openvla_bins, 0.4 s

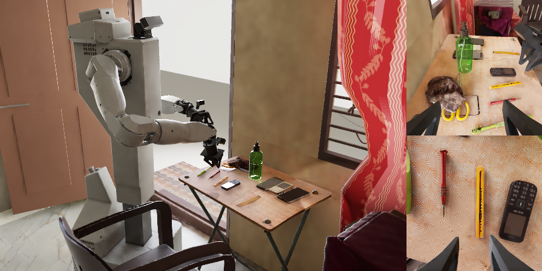R 61 149 1877, 21 76 62, 84 18 -51, 31. L 25 -65 2101, 66 49 -56, -72 23 -65, 62. Camera 889, 0 -94 -34

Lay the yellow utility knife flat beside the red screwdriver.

done
